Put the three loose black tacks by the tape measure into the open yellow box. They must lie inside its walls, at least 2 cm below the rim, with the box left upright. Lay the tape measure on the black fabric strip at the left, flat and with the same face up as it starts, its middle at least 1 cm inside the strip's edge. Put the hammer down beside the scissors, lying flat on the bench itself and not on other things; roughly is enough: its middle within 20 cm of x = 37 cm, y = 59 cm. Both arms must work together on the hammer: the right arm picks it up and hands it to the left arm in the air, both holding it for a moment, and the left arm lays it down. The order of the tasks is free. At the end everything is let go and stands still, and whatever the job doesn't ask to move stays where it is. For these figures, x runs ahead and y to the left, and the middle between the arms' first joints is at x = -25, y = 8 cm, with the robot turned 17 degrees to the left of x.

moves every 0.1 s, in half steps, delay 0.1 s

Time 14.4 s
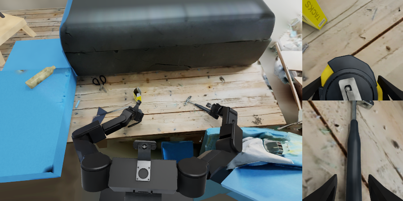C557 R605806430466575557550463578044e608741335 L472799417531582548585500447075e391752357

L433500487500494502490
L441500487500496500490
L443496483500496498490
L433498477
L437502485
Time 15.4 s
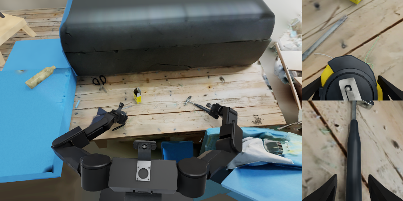C557 R605806430466575557550463578044e608741335 L442799412526582551589500454075e370745341

L441500487500496498490e468488455
L423504484500492500490
L429504487500494504490
L433500491500494502490
L435502491500496500490
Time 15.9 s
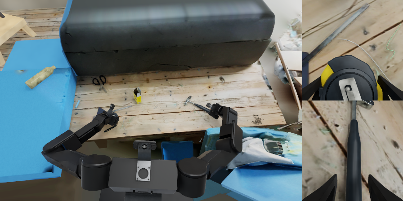C557 R605806430466575557550463578044e608741335 L427799410526581552590499457075e363740332

L421508486498494502490
L426506492498492504490
L428504493500492504490
L433504491
L415508484498494502490
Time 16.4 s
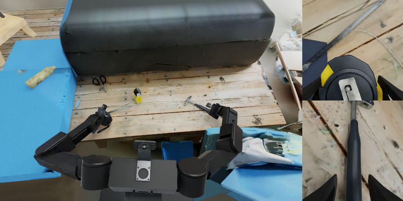C557 R605806430466575557550463578044e608741335 L415800409527581553591498458075e358735326

L424506492498490506490
L430510493498492506490e487488473
L441516491500496500490
L433522487500494500490
L437516489498494504490
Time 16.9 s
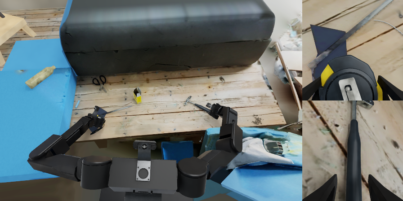C557 R605806430466575557550463578044e608741335 L401804407524581553593498462075e355731321

L454516494498494506490
L474524497
L480530493
L478530491
L484526491
